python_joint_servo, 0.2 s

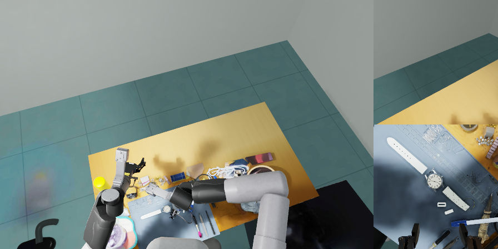R joints 94 15 -113 -107 139 50 -47, 288 31 120, 4 7 -100, 88 -48 0, 58. L joints 0 29 5 -131 -55 64 33, 469 220 241, 82 -11 -57, -15 -99 -2, 70. Camera 65 3 1325, 47 -1 -88, 1 -100 2
right.servo_j([1.634, 0.267, -1.964, -1.863, 2.418, 0.876, -0.818])
right.gripper.move(0.058)
left.servo_j([0.003, 0.505, 0.093, -2.279, -0.958, 1.115, 0.571])
left.gripper.move(0.070)

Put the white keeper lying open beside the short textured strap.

finish()
